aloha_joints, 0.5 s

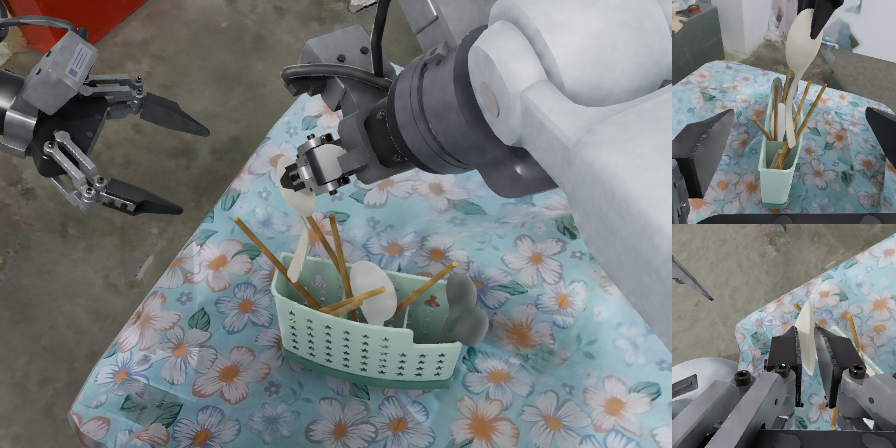R joints 45 50 -83 95 93 -42 -28, 480 25 339, 2 61 -79, 91 -34 -25, 13. L joints -6 -13 59 -110 -70 -1 31, 454 112 318, 35 -88 -33, -91 -40 8, 87. Camera 159 -217 868, 47 30 -83, 54 -84 0
[-0.104, -0.233, 1.033, -1.916, -1.220, -0.025, 0.547, 0.88, 0.790, 0.878, -1.443, 1.663, 1.617, -0.725, -0.489, 0.13]

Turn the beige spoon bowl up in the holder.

[-0.157, -0.216, 1.017, -1.984, -1.142, 0.095, 0.503, 0.97, 0.864, 0.906, -1.546, 1.661, 1.675, -0.663, -0.495, 0.00]
